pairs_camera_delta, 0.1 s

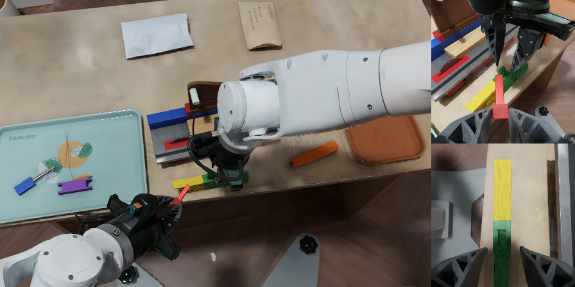R 8 56 807, -24 46 86, -21 -89 41, 29. L -78 113 713, 48 -25 84, 78 56 -28, 14. Camera 824, 0 -43 -90

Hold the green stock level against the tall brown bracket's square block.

R: position x=+41 y=+1 z=+17 rotation rx=-3.5 ry=-12.3 rz=+7.0 grip=+1 | L: position x=+0 y=+0 z=+0 rotation rx=+0.1 ry=+0.0 rz=+0.0 grip=-14
